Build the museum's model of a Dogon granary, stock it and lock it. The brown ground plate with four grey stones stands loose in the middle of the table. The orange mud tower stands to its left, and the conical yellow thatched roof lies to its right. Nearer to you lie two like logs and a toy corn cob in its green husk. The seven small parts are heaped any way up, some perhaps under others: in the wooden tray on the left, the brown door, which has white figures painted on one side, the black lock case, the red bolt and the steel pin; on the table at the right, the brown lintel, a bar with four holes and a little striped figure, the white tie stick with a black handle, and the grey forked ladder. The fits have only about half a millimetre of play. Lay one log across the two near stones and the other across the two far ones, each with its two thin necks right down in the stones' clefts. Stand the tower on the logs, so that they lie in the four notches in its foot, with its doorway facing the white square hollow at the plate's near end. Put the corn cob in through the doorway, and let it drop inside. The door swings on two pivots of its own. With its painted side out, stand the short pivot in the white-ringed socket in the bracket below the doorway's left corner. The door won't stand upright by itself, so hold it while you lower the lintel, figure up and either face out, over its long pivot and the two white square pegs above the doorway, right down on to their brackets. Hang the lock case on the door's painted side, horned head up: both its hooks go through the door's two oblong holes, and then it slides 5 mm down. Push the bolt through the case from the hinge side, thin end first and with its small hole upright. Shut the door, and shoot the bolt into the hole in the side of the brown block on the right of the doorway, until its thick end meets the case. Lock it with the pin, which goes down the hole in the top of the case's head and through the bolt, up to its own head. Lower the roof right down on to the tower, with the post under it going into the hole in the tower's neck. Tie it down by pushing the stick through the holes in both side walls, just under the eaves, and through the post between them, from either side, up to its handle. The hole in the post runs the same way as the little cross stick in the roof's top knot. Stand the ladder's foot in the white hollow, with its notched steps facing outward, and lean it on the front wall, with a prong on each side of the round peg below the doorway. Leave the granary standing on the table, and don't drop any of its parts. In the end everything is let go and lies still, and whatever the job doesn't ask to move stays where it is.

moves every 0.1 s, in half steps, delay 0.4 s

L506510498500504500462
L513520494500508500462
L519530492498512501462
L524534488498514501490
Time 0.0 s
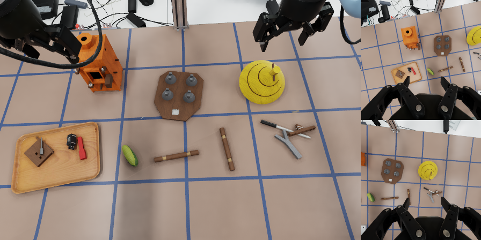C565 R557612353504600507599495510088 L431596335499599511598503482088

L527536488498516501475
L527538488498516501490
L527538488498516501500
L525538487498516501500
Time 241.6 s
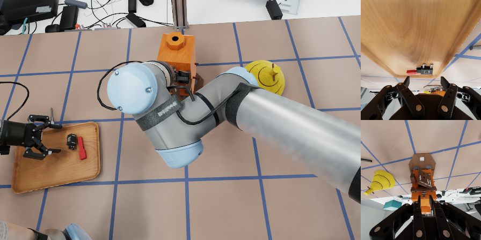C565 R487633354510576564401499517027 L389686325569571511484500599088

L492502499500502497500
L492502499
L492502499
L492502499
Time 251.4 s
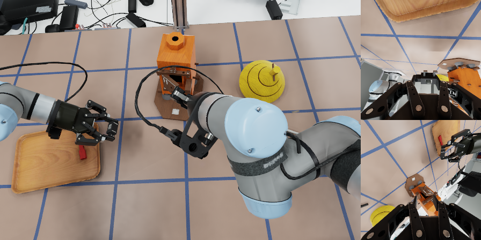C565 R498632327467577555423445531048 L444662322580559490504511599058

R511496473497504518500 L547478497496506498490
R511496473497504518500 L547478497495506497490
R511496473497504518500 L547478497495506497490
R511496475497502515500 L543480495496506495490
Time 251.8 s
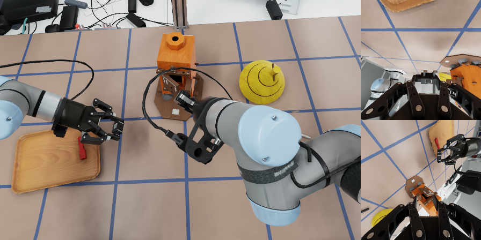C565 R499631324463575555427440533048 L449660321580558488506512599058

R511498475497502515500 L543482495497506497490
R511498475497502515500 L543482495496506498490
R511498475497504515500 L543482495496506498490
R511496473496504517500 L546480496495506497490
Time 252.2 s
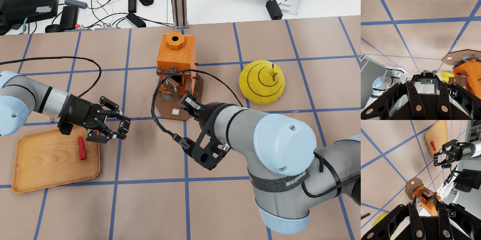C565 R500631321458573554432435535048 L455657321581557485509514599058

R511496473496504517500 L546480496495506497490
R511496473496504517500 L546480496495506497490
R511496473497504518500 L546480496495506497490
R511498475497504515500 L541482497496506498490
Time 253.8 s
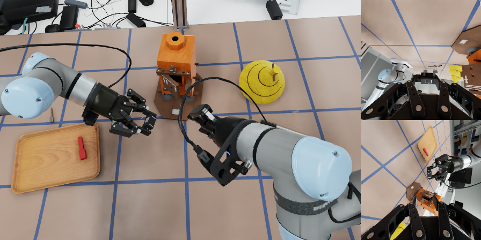C565 R504630313448567553446426540048 L476648319580553473520519596058

L547482494494508499490
L547482494493508498490
L546482496495508497490
L543484495495506497490
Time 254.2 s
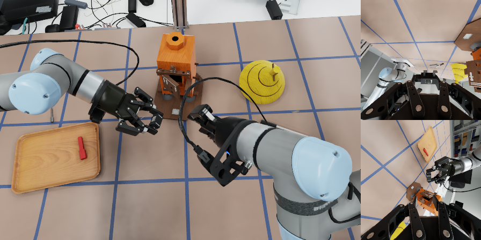C565 R504630313448567553446426540048 L481646319580552470523520595058

L540486495496506498490
L537488495496504498490
L535488495497504500490
L531490497497504500490
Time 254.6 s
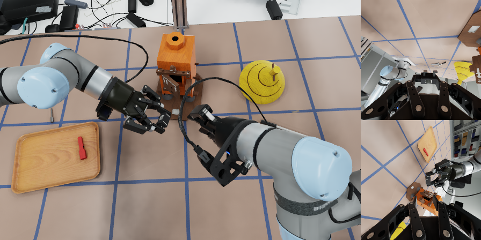C565 R504630313448567553446426540048 L486644319579551466526522594058

L529490497
L526492497497504500490
L523492496
L523492496496504498490
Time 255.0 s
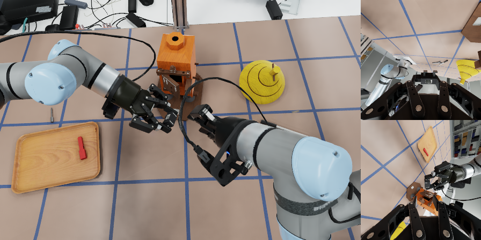C565 R504630313448567553446426540048 L491642318579550464528523593058

L520494496
L519494497
L516496497
L514496498
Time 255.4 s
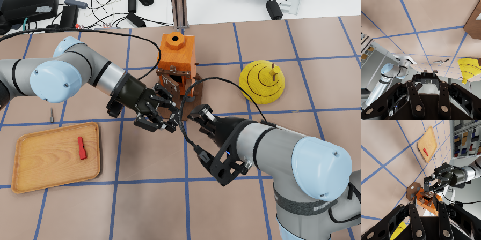C565 R504630313448567553446426540048 L494641318578550462529524593058

L513496497497502500490
L512496498
L512496498
L512498498
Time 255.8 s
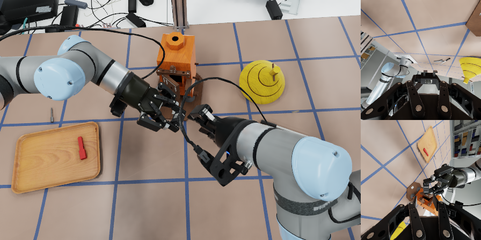C565 R504630313448567553446426540048 L496640318578549461530525592058

L510498499
L509498498
L509498498499502498490
L509498498
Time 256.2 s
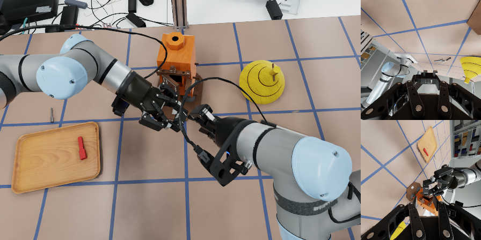C565 R504630313448567553446426540048 L497640317578549460531525592058

L509498498
L509498498
L509498498
L509498498498502501490
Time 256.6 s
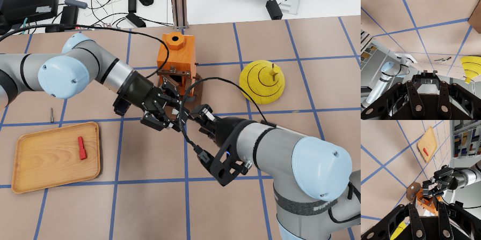C565 R504630313448567553446426540048 L498640317578548460531526592058

L509498498
L507500499
L504500499
hold
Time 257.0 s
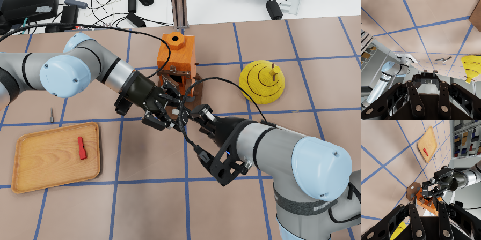C565 R504630313448567553446426540048 L499639317578548459532525591058

hold
hold
hold
R494506505501500502490
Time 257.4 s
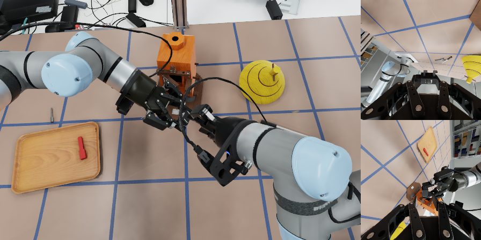C565 R504630313448567553446426540048 L500639317577548459532526591058

R488512510501500502490
R483516514501500502490
R482518515
R483518517
R486514514
R487514513
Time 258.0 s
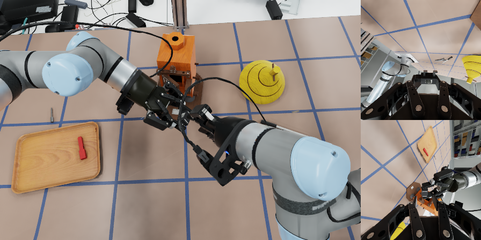C565 R503631314448567553446426540044 L500639317577548458532526591058

R489512512500502500500
R489512512
R489512512
R489512512
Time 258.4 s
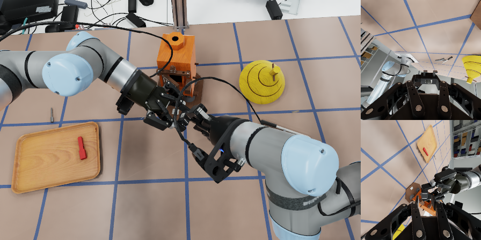C565 R501633316448566554446426539039 L500639317577548458532526591058

R491510511
R492510509
R492508509
R494508508
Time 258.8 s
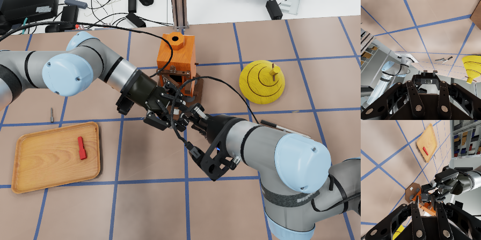C565 R500634317448566554446426540039 L500639317577548458532526591058

R494506508
R495506507
R494506505
R495504504
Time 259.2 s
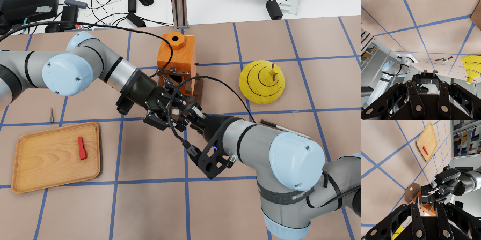C565 R499635318448567554446426540039 L500639317577548458532526591058

R495504504
R497504505
R497506505
R497506505
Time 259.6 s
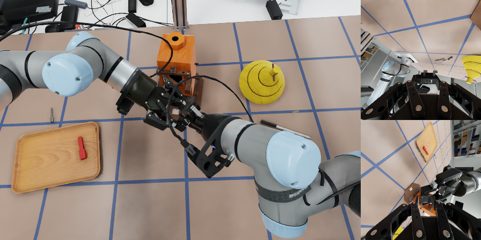C565 R498636319448567554446426540039 L500639317577548458532526591058

R497506505
R497506505
R497506505
R497506505
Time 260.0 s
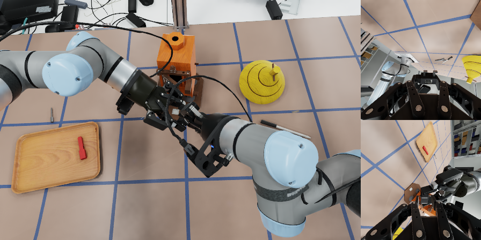C565 R497637319448567554446426540039 L500639317577548458532526591058

R498504504
R498502504
hold
hold
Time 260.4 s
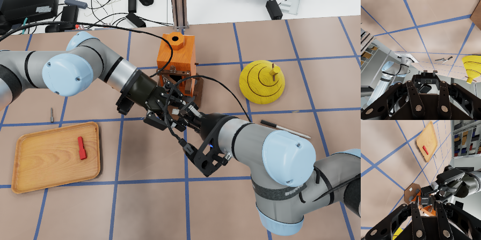C565 R497637320448567554446426540039 L500639317577548458532526591058

R500500500500502500462
R500500500500502500462
R500500500500502500462
hold
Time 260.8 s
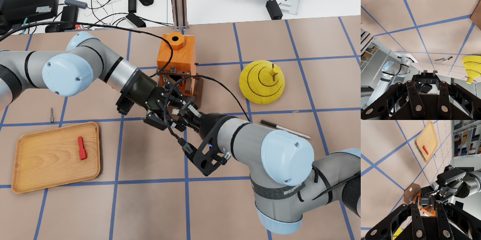C565 R497638320448567554446426540039 L500639317577548458532526591058

R500500500500500500477
R500500500500500500478
R500500500500500500478
R500500500500500500478
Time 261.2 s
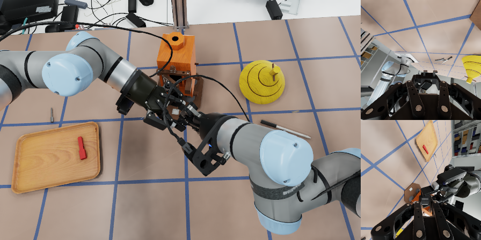C565 R497638320449567554446426540023 L500639317577548459532526591058

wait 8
L500500497500500500514
L500500497500500500512
L500500497500500500512
L502500499500500500512
L502500499500500500512
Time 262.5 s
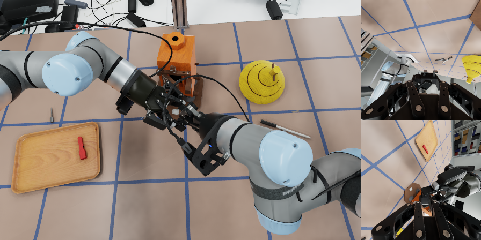C565 R497638320449567554447426541022 L500639317577548459532526591058

hold
hold
hold
hold
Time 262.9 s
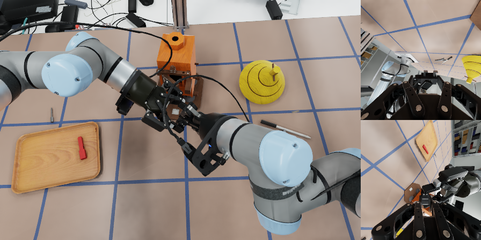C565 R497638320449567554447426541022 L500639317577548459532526591070

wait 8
R498502501498506501490 L490494506
R497504503495510504490 L481490511
R494506505491516505490 L472484516
R492510506488520507490 L464480520
R494510508488520507490 L464478520
R494512508488522507490 L465476524498500501500
R494512508488522507490 L468474527497500505500
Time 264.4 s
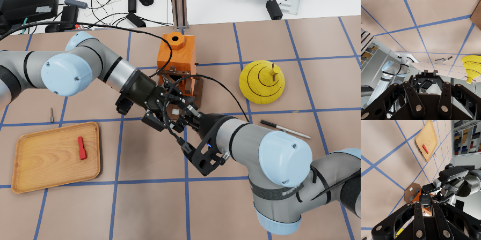C565 R497638320450567555448426542022 L499639317577548459532526591069

R494512508488522507490 L472472532496500508500
R494512508489522509490 L473474533495500509500
R494512508489522509490 L474474535495500512500
R495510507491518508490 L479480528495500509500
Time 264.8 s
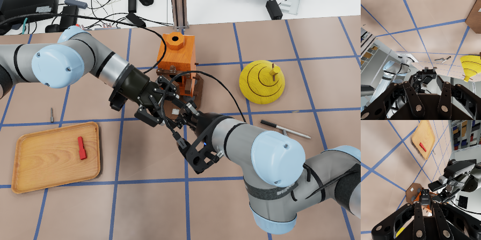C565 R496639321452568556454427550022 L495636320577548459532527591069

R494508508491520508490 L486480530495500512500
R494508508491520508490 L490480532493500516500
R494510508491522508490 L494480536491498521500
R492510509489524509490 L496478539491498523500
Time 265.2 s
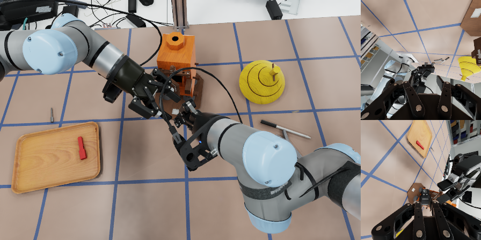C565 R495640322455569557461428557022 L492632323575550458531529590069

R494512508491522508490 L498478538491498523500
R493512511489524509490 L499478540491498526500
R493512511491526511490 L499478540492496528500
R492512512491528511490 L501478541490496529500
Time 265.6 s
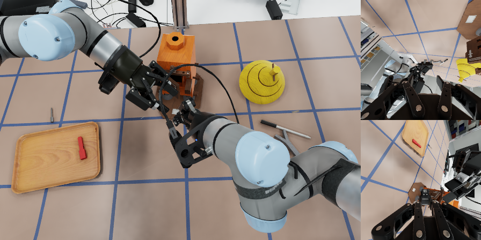C565 R495641323457570558468429562022 L491630327572554457529533590069

R492512512489530512490 L499480543492494530500
R492512512490530513490 L500480544491492533500
R490512513490532513490 L500482544491492533500
R492514515490534513490 L502482546493490535500
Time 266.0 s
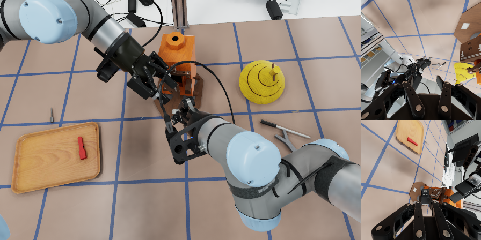C565 R494642324461570559477430568022 L491627331567559455524539589069

R493512514492530512490 L501484541494490531500
R492512515492532512490 L501486541496488532460
R492512515493532514490 L501486541496488532460
R492512515492534515490 L500486544495486535460
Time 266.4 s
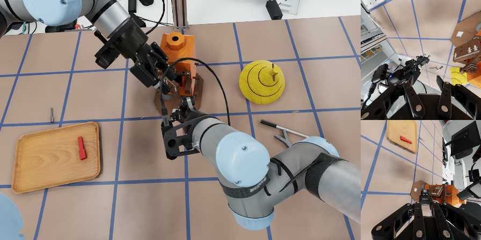C565 R493643325465571561490432573022 L491624336560566455516545588069

R492510512495528512490 L500490537496488529490
R490510513494530515490 L499490540499486530467
R490512513494532515490 L501492541500484531483
R490512516496536517490 L500492544500482534495
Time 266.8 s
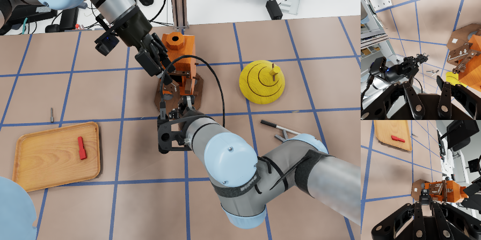C565 R492645327469571563503435576022 L491622341552573456506549587063

R492510512496528514490 L500494537500486528495
R492510515496530514490 L501496538502482527500
R492510515497532515490 L499498540503482529500
R490512516497534515490 L500498544503478531500
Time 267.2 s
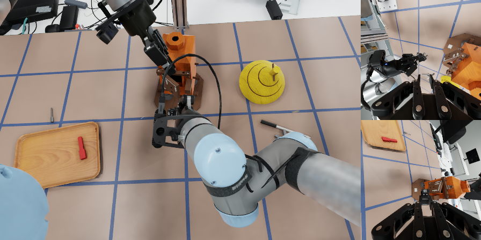C565 R491646329473571565517437576022 L491620346545579458494549587028

R490512516497538518490 L501498548504476533500
R490512519498540520490 L501498551507474533500
R490512519498540520490 L500500552507474533500
R490514519500540521490 L500500552509472532500
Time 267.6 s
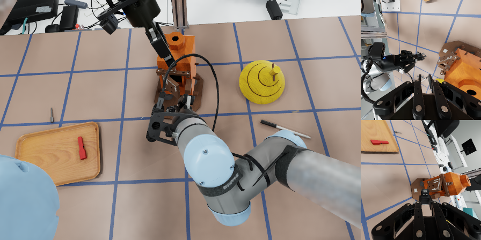C565 R490647330477571567530440574022 L491619350538584462482547586024

R489514517501540520490 L500502552510470531500
R489514517502540522490 L500502552510470531500
R489512517502540522490 L501504554512468529500
R489512517504540523490 L501504554513468528500
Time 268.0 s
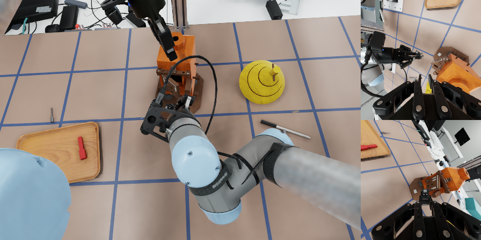C565 R489648333483570569546444568022 L491619356530590467467542585024

R489512517504538523490 L501506554513468528500
R492510515504530517490 L501506541512476521500
R492510515504530517490 L501506541512476521500
R492512515504530517490 L502506543513474518500
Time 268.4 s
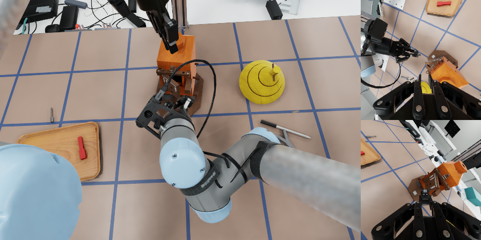C565 R488650335489568572562448559022 L490619362522594474452533581024

R492512515505532519490 L502506546514472520500
R492510512504526515490 L501506538511476517500
R492510512506528516490 L502506540513474515500
R490510513507528518490 L502508543514474517500
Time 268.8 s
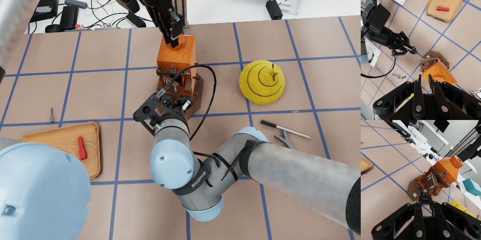C565 R487651337494567574574453549022 L490619368515597481440524576024

R490512513507532520490 L503508547517470517500
R492510512506526516490 L502508537513476513500
R492510509506524516490 L503516534512478511500
R492510509507522515490 L502526530511482509500
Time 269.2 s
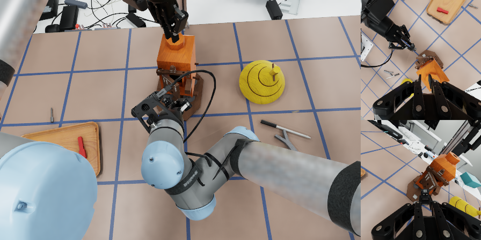C565 R486652338498565576582457538022 L491619372509599488430515570024

R494512508507522515490 L502532527509484508500
R492510509507522515490 L502538524509484508500
R494510508507520515490 L501538523506486508500
R492512512510528521490 L501530517505488506500
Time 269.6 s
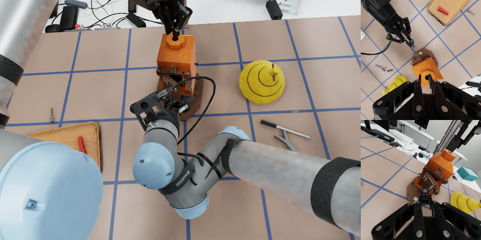C565 R485652340502563578589463527022 L491620377504600495423507563024

R490514513512534524490 L501522510504492505500
R492514512511530522490 L501516507
R490514513514532523490 L500512503
R490514513515532524490 L500508503
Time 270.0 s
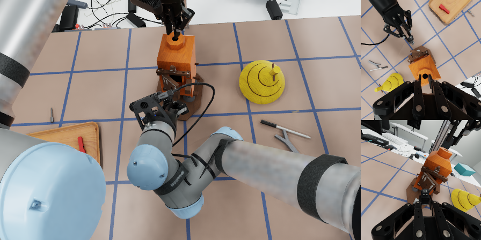C565 R485653341506561579593468518022 L491623380501600499419502558024

R492514512514532523490 L501506502
R492514512515530524490 L500504500
R492514509514528523490
R492514509514526523490
